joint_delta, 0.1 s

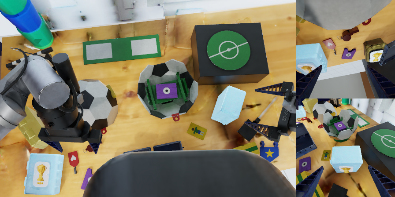R joints 1 -85 30 -92 23 -47 -24, 303 -306 145, 34 76 -55, 91 -41 0, 102. L joints -35 48 -35 -106 76 109 44, 201 202 107, -42 -7 -90, -9 -99 12, 103. Camera 139 2 888, 26 -1 -97, -4 -100 0

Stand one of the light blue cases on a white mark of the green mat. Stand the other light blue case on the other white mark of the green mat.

R500500500500500500500501 L502553454552506501461501
